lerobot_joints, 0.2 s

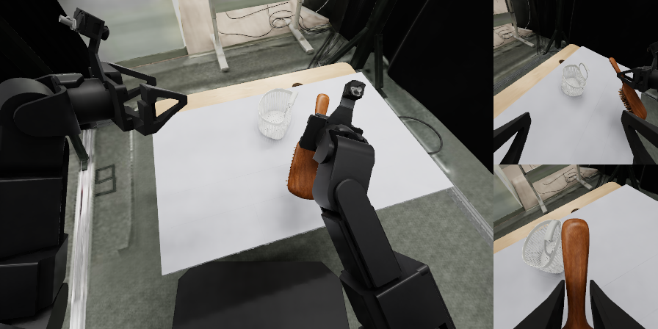R joints -3 1 24 -114 3 -38 59, 534 -130 182, 83 -5 -56, -19 -96 -20, 26. L joints 10 -27 2 120 61 -14 -68, 508 171 311, 61 -69 -40, -67 -71 20, 99. Torso joints 120. Base. Camera 217 25 572, 49 2 -87, 0 -100 -2
{"right_j1.pos": -3.1, "right_j2.pos": 1.2, "right_j3.pos": 24.4, "right_j4.pos": -113.9, "right_j5.pos": 3.0, "right_j6.pos": -38.1, "right_j7.pos": 58.8, "right_grip.pos": 26, "left_j1.pos": 10.1, "left_j2.pos": -27.2, "left_j3.pos": 1.5, "left_j4.pos": 120.3, "left_j5.pos": 60.9, "left_j6.pos": -14.3, "left_j7.pos": -67.7, "left_grip.pos": 99, "t1.pos": 120.0, "forward.pos": 0.0, "left.pos": 0.0, "turn_left.pos": 0.0}

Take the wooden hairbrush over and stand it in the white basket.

{"right_j1.pos": -2.3, "right_j2.pos": 1.7, "right_j3.pos": 26.2, "right_j4.pos": -114.7, "right_j5.pos": -1.2, "right_j6.pos": -35.6, "right_j7.pos": 50.5, "right_grip.pos": 0, "left_j1.pos": 11.6, "left_j2.pos": -27.2, "left_j3.pos": -0.5, "left_j4.pos": 120.3, "left_j5.pos": 60.9, "left_j6.pos": -13.3, "left_j7.pos": -67.3, "left_grip.pos": 99, "t1.pos": 120.0, "forward.pos": -0.2, "left.pos": -0.3, "turn_left.pos": 0.0}
